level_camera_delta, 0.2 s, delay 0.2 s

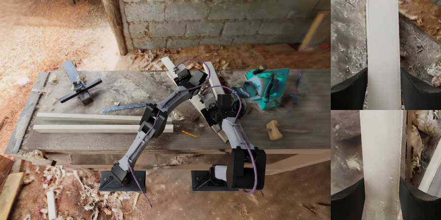R 237 887 405, -17 84 52, 84 -15 52, 45. L 94 872 636, -30 51 81, 83 -28 49, 46. Camera 953, -1 89 46, 100 1 0

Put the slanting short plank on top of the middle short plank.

R509520489496506500455 L521530499496505498454
